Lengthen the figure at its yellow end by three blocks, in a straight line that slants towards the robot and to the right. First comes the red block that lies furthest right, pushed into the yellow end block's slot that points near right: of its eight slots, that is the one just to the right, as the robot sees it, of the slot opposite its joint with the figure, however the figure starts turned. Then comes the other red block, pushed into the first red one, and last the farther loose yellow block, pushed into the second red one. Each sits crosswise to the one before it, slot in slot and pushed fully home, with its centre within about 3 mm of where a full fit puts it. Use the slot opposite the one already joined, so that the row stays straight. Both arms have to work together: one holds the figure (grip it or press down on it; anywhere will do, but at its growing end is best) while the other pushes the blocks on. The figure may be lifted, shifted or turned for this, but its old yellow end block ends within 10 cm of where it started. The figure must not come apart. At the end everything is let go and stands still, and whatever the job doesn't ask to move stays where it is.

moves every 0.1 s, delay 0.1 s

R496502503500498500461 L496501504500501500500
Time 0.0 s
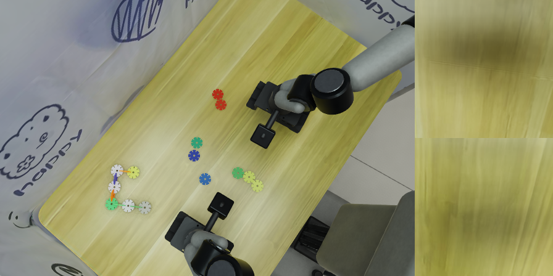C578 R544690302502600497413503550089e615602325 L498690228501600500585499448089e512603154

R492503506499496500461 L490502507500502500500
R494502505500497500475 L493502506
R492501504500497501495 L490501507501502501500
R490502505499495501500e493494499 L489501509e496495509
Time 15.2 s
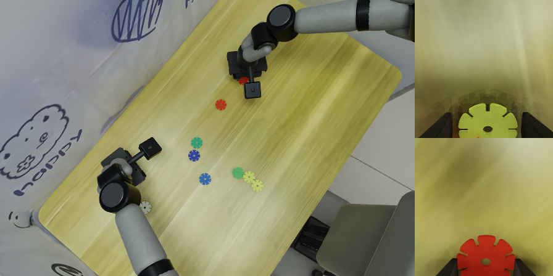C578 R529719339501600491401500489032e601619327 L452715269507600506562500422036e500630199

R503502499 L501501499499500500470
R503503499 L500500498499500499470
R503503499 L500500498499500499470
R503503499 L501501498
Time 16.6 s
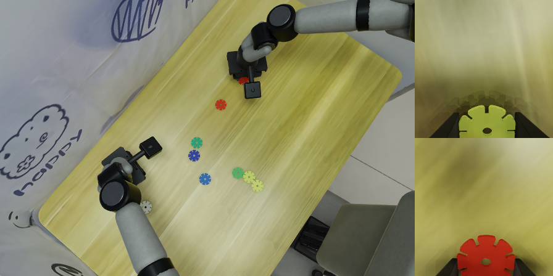C578 R529719339501600491401500489032e602619327 L453715269508600505562499422031e500629198

R501482496 L511484494
R498476493499505498500 L512478494502501501490
R494471493499508498500 L512476493504501501490
R493475491498508498500 L510483495505502501490
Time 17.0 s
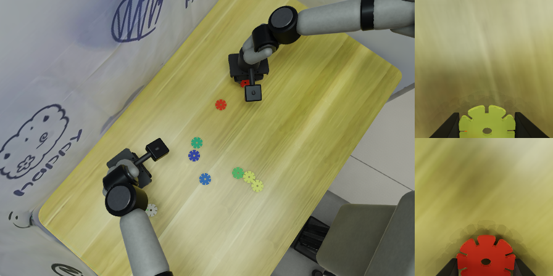C578 R530716335503599489400502491032e603617327 L457710267508600505561499421031e500627193

R496483490498508498500 L506490496506502502490
R497488490499508497500 L507493499506502502490
R497488489499507497500 L509493500506502501490
R495487492499505499500 L507494501505502500490
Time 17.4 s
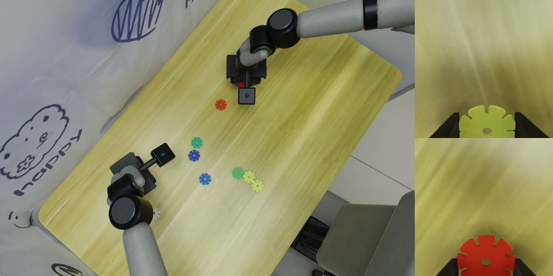C578 R528710330506599486400506504032e603614327 L461705266507599512558506419031e500623184

R495487490498505499500 L507495501506503501490
R495488488498507497500 L509495503507504501490
R495488487498508497500 L510494503508504501490
R493487485498507498500 L510496502508503501490
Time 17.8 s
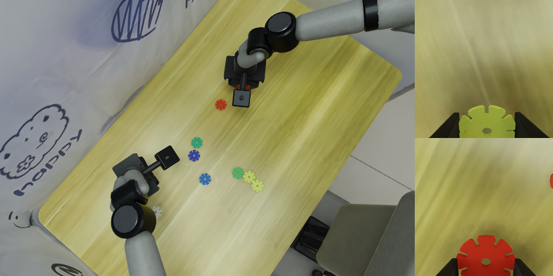C578 R527708327508598483401510514032e603613327 L463702266505598520555514417031e500621180

R493488485498506498500 L510497501507503500490
R493488486498506498500 L510497502507504500490
R494488486498506498500 L510496503508504500490
R494487485498506498500 L510495502508504501490
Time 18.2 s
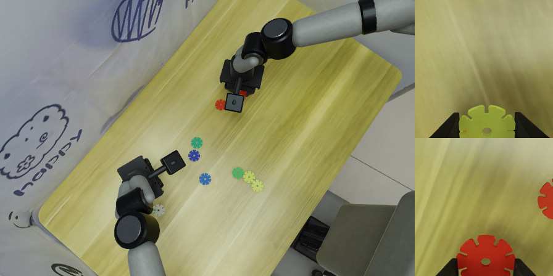C578 R526705322509598480404514524032e601613327 L466700267505596528550522416031e501620176

R494487484498507498500 L510495502508503501490
R494488485498506498500 L510495502508503501490
R494488486497506498500 L511496502508504500490
R494488485497507497500 L511496502507504500490
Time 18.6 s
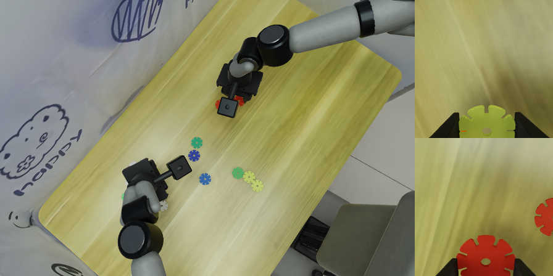C578 R524703317510597477407518533032e600612327 L469698267505593537545531416031e502620172

R493488485498507498500 L510495502507503500490
R492487484498506498500 L511494503508504501490
R493487485498506498500 L511495503508504501490
R493487486498506498500 L510496502508503500490
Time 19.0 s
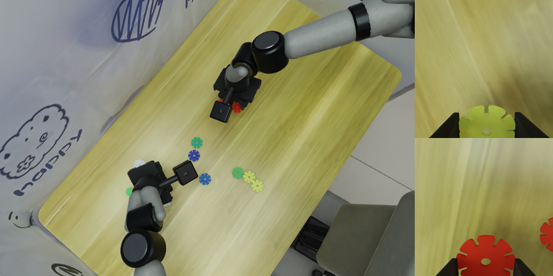C578 R523701312512596473411522541032e598612326 L472696268506589545541539417031e503619169

R493487485498507499500 L510495502508504500490
R493487484497507499500 L510495502508504501490
R491486485498507499500 L510494503508504501490
R490487488499506499500 L509494502507503501490
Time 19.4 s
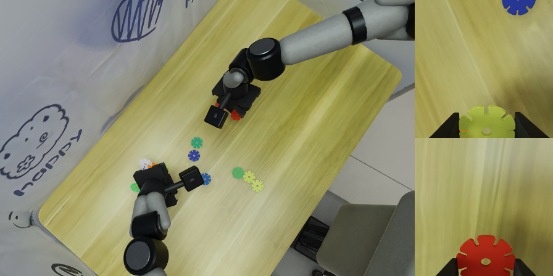C578 R522699306513594469418528550032e595613326 L476694269508584554536548420031e504619166

R490486487498506499500 L509494502507503501490
R490486486498507500500 L509494502508504501490
R491486486498507500500 L510494502508504501490
R491487485498507499500 L510494502508504501490
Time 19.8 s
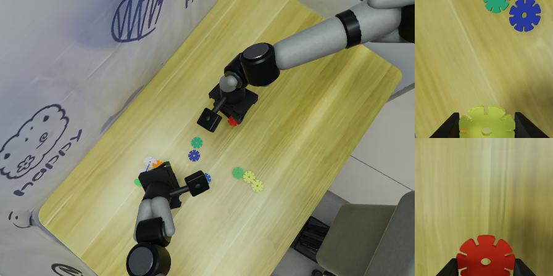C578 R520696301513593465425532557032e592614325 L479693269510579560531555423031e505619164

R492488487498506499500 L509493503508504501490
R492488486498506499500 L510494503508503501490
R492487486498507499500 L509493503508503501490
R491487485498507499500 L510493503508504501490
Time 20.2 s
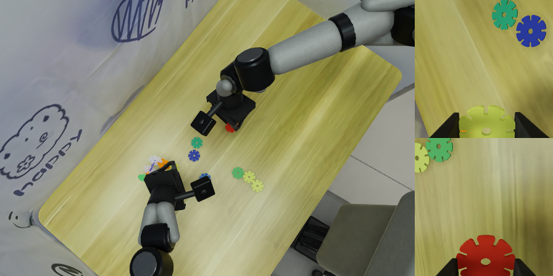C578 R518693296513592462432536564032e590615325 L482691270512573567526563427031e506619162

R492488485498507499500 L509493502508504501490
R494490485498506499500 L509492503508504501490
R494489486498506499500 L509492503508504501490
R493489486498507499500 L509492503508504501490
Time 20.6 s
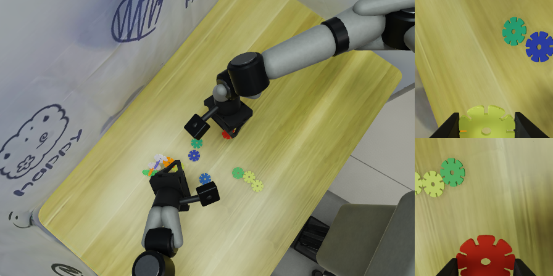C578 R516690291512590459440539569032e587617324 L486689270514567573521570432031e506620161

R493489485498507499500 L509492502508503500490
R494489484498507498500 L509492502508503500490
R494490484498506498500 L509492503508504501490
R493489485498506499500e491504497 L509493503507503501490
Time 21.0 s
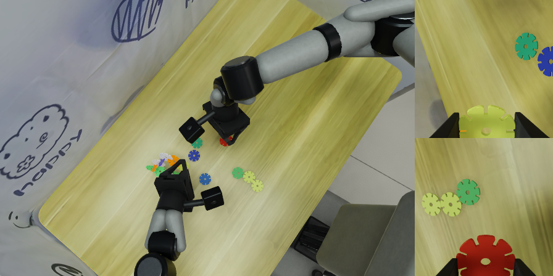C578 R514688286510589456449543575032e584621323 L489687271518560578517576438031e507621160

R494489485497506499500e492505497 L508493503507503501490
R494489488498507498500 L507493502507503500490
R493490490499507498500 L506493502506502500490
R496493486498505498500 L506494502505502500490
